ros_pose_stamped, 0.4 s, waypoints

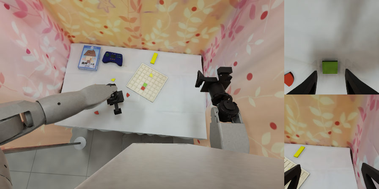R 442 -248 351, 92 -1 -38, -1 -100 0, 89. L 383 225 31, 0 1 -100, -26 96 1, 40. Base. Head 0 74. Camera 159 59 942, 28 0 -96, 1 -100 0
right_pose: {position: {x: 0.4423, y: -0.2483, z: 0.3508}, orientation: {x: 0.831, y: -0.002, z: 0.556, w: 0.002}}
right_gripper: {position: 0.0891}
left_pose: {position: {x: 0.3834, y: 0.2248, z: 0.0307}, orientation: {x: -0.133, y: 0.991, z: 0.005, w: 0.002}}
left_gripper: {position: 0.0403}
base: {forward: 0.0000, left: 0.0000, turn_left: 0.000}
head: {pan: 0.000, tilt: 1.286}

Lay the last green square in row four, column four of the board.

right_gripper: {position: 0.0890}
left_pose: {position: {x: 0.3942, y: 0.2262, z: 0.0097}, orientation: {x: -0.131, y: 0.991, z: 0.007, w: 0.001}}
left_gripper: {position: 0.0415}
head: {pan: 0.000, tilt: 1.285}
